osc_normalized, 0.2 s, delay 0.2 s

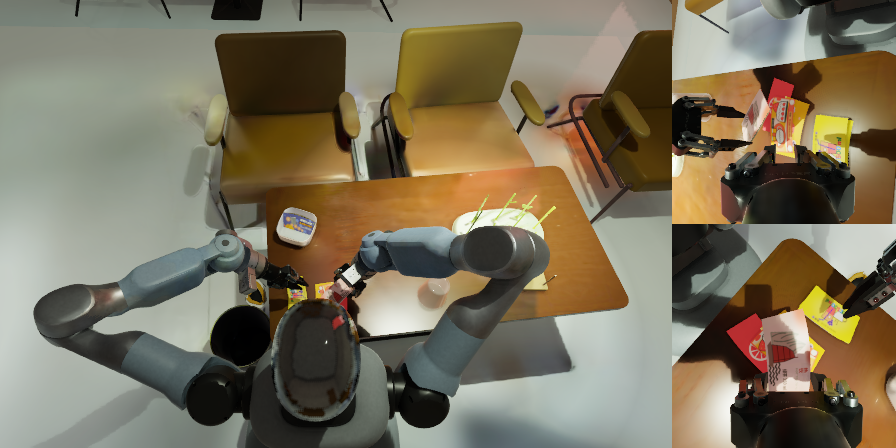R 333 -61 70, 2 28 -96, 73 66 21, 57. L 329 60 98, -2 -64 -77, -17 76 -63, 25. Camera -95 -15 1231, 50 -2 -87, -1 -100 2

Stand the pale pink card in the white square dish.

[0.008, 0.042, 0.025, 0.069, -0.039, 0.195, 0.10, -0.031, -0.034, 0.049, -0.154, 0.009, -0.007, 0.54]
